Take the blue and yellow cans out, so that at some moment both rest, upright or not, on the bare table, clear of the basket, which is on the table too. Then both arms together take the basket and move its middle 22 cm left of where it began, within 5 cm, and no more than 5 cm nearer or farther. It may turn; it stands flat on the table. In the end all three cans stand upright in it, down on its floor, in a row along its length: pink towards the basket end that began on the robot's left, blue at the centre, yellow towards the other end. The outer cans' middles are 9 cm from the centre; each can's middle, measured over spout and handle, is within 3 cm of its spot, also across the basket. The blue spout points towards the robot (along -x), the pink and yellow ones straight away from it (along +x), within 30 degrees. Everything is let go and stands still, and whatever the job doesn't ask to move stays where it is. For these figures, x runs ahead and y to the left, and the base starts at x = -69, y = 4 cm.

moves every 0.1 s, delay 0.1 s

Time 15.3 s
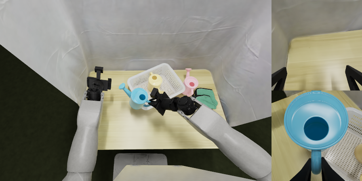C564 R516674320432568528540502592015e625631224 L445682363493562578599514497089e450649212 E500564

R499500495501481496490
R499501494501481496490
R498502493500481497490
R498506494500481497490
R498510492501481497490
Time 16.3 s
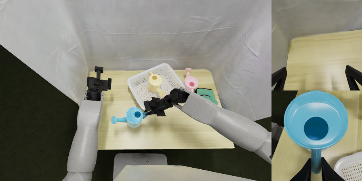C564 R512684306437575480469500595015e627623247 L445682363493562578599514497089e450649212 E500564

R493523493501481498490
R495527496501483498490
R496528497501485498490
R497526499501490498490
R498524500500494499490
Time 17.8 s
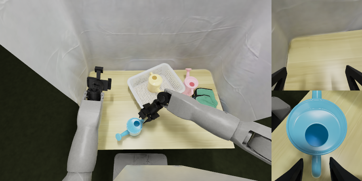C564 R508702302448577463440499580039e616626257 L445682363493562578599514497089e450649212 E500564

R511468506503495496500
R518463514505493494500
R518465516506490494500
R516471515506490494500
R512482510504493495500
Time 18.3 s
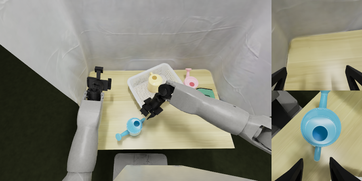C564 R514686307460583462430498571039e620621262 L445682363493562578599514497089e450649212 E500564

R508489505502495497500
R506498501
R505502499
R503502499
R503502499
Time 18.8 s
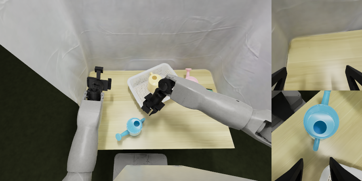C564 R515682308463585462426498567039e621618265 L445682363493562578599514497089e450649212 E500564

R503502500
R502501500
hold
R502501508502497498500
R503501516504494497500
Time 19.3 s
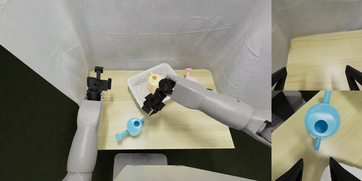C564 R516683308465585462425499567039e620617267 L445682363493562578599514497089e450649212 E500564

R503501528507489496500
R500496539509486496500
R499494544510485495500
R500495544510485495500
R500497529507490497500
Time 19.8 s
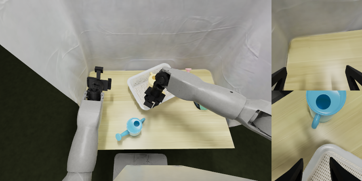C564 R520684324482593468412499547039e615614275 L445682363493562578599514497089e450649212 E500564

R500498528507490498500
R502500531508487497500e490485521
R503501526507490497500e492486519
R500494532508490498500
R500493539510487499500
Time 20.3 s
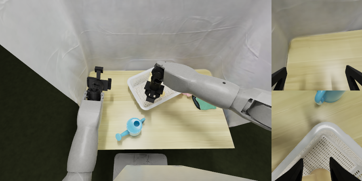C564 R523686336493597476405500530039e610609284 L445682363493562578599514497089e450649212 E500564

R500496531508491499500
R499498527508490500500
R501499532509487500500
R502501525507490498500
R500499527507490499500
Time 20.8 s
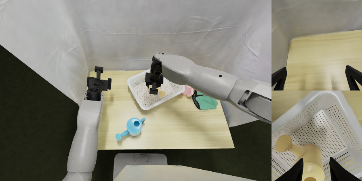C564 R525686351499599490401500510039e607605289 L445682363493562578599514497089e450649212 E500564

R500497534509487501500
R501497528507490500500
R502497528507491500500
R502499532509487501500e497483513
R501499525507490501500e499482513
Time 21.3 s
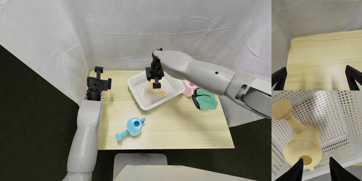C564 R526687365499600504401499489039e604601293 L445682363493562578599514497089e450649212 E500564

R502494527507491501500
R501492532508490502500
R502496528508491501500
R501499515504494501500e498488508
R499500511503495501500e498488508
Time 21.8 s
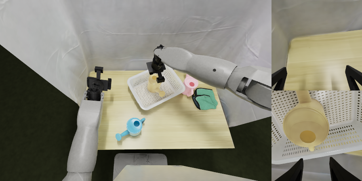C564 R528685377496599515403500474039e604596297 L445682363493562578599514497089e450649212 E500564

R499498513503495501500
R498495516504496501500
R498496512503497501500
R498498510503497501500
R498500507502497501500
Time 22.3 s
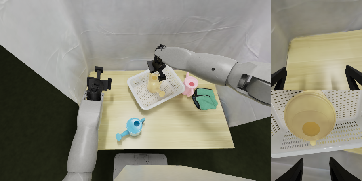C564 R529685381493598519405499468039e604593299 L445682363493562578599514497089e450649212 E500564

R499500507501497501500
R499499508502497501500
R498497507502498500500
R498498503
R497499501
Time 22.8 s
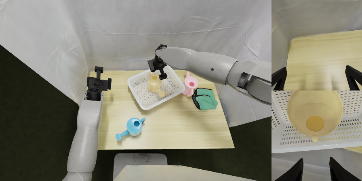C564 R529685384492597521407500464039e603592299 L445682363493562578599514497089e450649212 E500564

R497499500
R497499500
R498499501
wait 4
R500510503499500500500
R500519506498500500500
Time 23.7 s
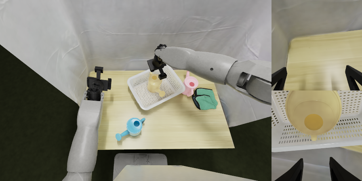C564 R529686385491597521407499464039e601593300 L445682363493562578599514497089e450649212 E500564

R500529509497501499500
R497534510497501499500
R496528505
R495528501498500499500
R495529503497500500500e470518496
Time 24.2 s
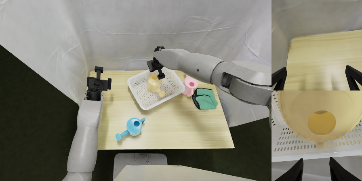C564 R528698389491598517406498465039e590597301 L445682363493562578599514497089e450649212 E500564

R502528505e472519494
R497525498
R494517495
R498510498
R499505499
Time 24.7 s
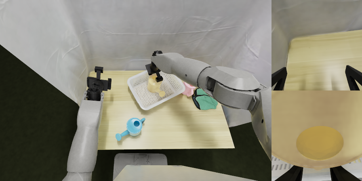C564 R528708390493599515406498465039e580602300 L445682363493562578599514497089e450649212 E500564

R501502500
R501501500501500500461
R501501500501500500461
R501501500500500500475
R501500500500500500485
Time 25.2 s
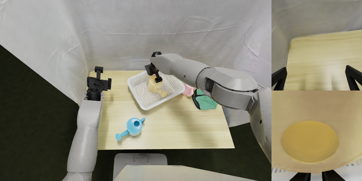C564 R527709390493598516406499465015e580602300 L445682363493562578599514497089e450649212 E500564

R501500500500500500485
R501501499500500500486
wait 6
R500493500
R500486500
R502472501
R503457503
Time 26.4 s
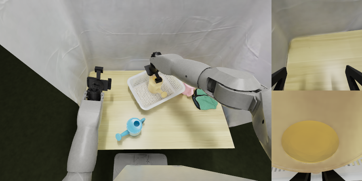C564 R527706388494599515407499464015e585601300 L445682363493562578599514497089e450649212 E500564

R504442505503501501490
R505436505504501502490
R505442501503500502490
R506450500
R503465499502500500490e520474506
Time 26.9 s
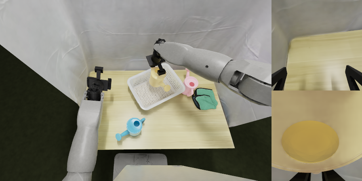C564 R528679389492598519406499466015e599593301 L445682363493562578599514497089e450649212 E500564

R501475500e514475508
R502483504
R499487506
R500498501
hold
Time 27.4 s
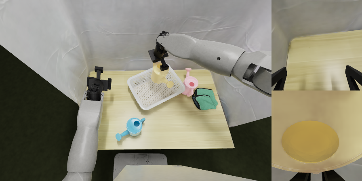C564 R529671390492597521406500466015e605586302 L445682363493562578599514497089e450649212 E500564

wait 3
R503501489500497500490
R507501477500495500490
R509501467499493501490
R518504465499493500490
R519504466499493499490
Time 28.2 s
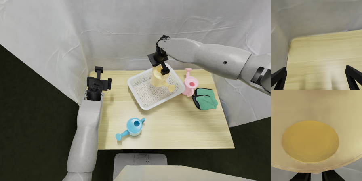C564 R530671379489597520410499457015e612585299 L445682363493562578599514497089e450649212 E500564

R515502465499493500490e528492488
R512500465499493500490e527492487
R512500464499492500490
R508497479500495500490
R511500477499496500490
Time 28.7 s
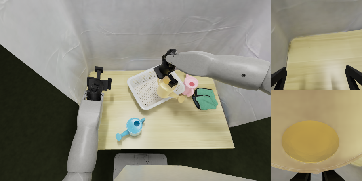C564 R535673361487598516416498446015e625584292 L445682363493562578599514497089e450649212 E500564

R513503472499494500490
R511504462499492500490
R512504475499496499490
R511505477499496499490
R512508472500495500490
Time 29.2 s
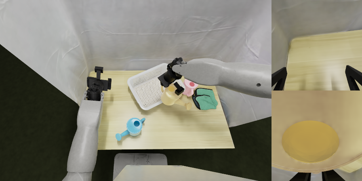C564 R541674349487598515420499439015e633583286 L445682363493562578599514497089e450649212 E500564

R509509464499493501490e519507478
R508508473498496500490e513509482
R513513472498497499490
R511513470499496499490
R509510467500494500490
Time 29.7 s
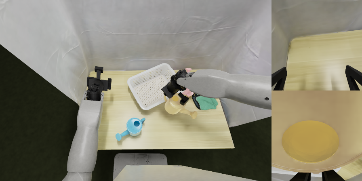C564 R543679334486598511427497432015e639585278 L445682363493562578599514497089e450649212 E500564

R509508477500496500490
R510511476499496500490e511508482
R509514472499495500490e511511479
R510519462498494500490
R509515471497497500490
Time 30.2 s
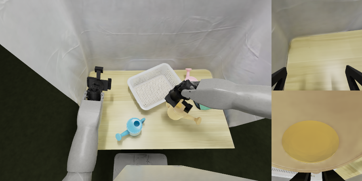C564 R547684322485598511434498425015e644587271 L445682363493562578599514497089e450649212 E500564

R508516478498496500490
R507519481500494500490e504510485
R508523477500493499490e505513482
R507518480499496499490
R507525475497496499490
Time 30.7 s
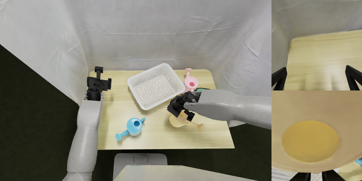C564 R550693311485598509441498419015e646591265 L445682363493562578599514497089e450649212 E500564

R506527481499495500490
R505522490500496500490e499514488
R504521494e497517487
R502524494499499500490
R503527488
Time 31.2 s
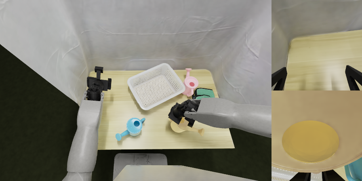C564 R553703307484598508445498416015e646595261 L445682363493562578599514497089e450649212 E500564

R499520493
R497509499e496511494
R497504502e498509493
R500502502501500500526
R502505494499499499526
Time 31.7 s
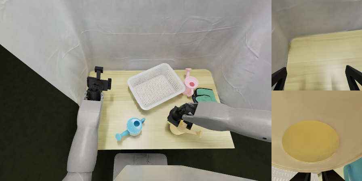C564 R553708306484598507446498416018e644599259 L445682363493562578599514497089e450649212 E500564

R501497498499500500522
R501492498
R504478497
R507467496500502500500
R515457503502505501500
